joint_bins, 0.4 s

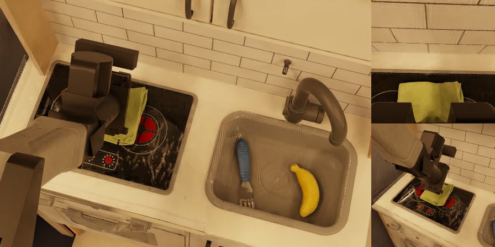R joints 3 111 52 9 2 1, 413 17 26, 64 0 -77, 2 -100 1, 10. Camera 100 -195 915, 35 9 -93, 26 -96 0

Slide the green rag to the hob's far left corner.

153 137 143 121 140 147 35
